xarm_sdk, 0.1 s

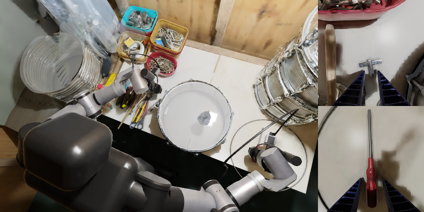R 303 -607 19, 27 0 -96, -1 -100 0, 45. L 448 17 17, 25 -12 -96, -8 -99 11, 28. Camera 155 -273 1078, 19 22 -96, 37 -92 -14
right.set_servo_cartesian([303.0, -607.1, 18.8, -179.9, -15.9, -0.6])
right.set_gripper_position(372)
left.set_servo_cartesian([447.5, 16.7, 17.2, 173.7, -14.7, -3.3])
left.set_gripper_position(233)

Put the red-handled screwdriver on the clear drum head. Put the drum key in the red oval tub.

right.set_servo_cartesian([303.3, -606.2, 13.8, -179.8, -15.9, -0.7])
right.set_gripper_position(0)
left.set_servo_cartesian([447.3, 15.6, 15.1, 173.7, -14.7, -3.3])
left.set_gripper_position(0)
